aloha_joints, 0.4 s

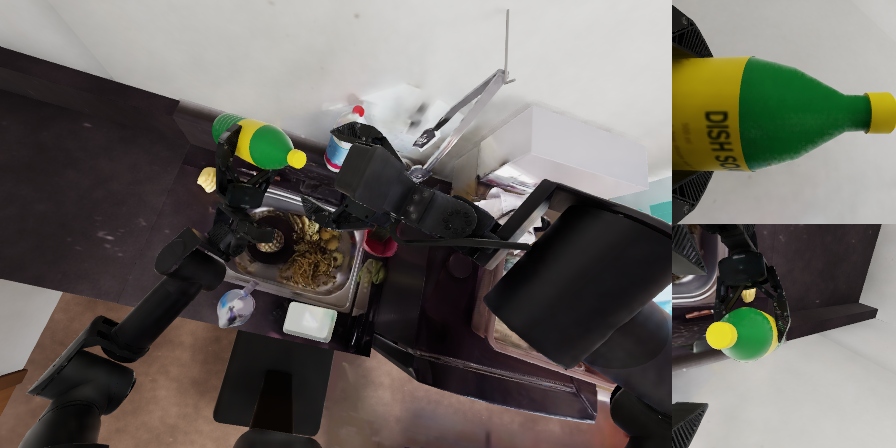R joints 67 -139 -96 -113 -78 47 11, 492 75 533, 42 69 -59, 89 -19 41, 103. L joints -9 30 -22 -105 -25 1 31, 584 207 431, 87 -7 48, 31 -69 -65, 84. Camera 295 59 900, 28 -11 -95, 22 -96 17
[-0.153, 0.530, -0.380, -1.832, -0.442, 0.012, 0.544, 0.81, 1.162, -2.429, -1.672, -1.978, -1.363, 0.816, 0.196, 1.00]

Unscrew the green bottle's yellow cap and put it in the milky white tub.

[-0.153, 0.530, -0.380, -1.832, -0.442, 0.012, 0.544, 0.41, 1.177, -2.455, -1.663, -1.957, -1.349, 0.805, 0.201, 0.73]
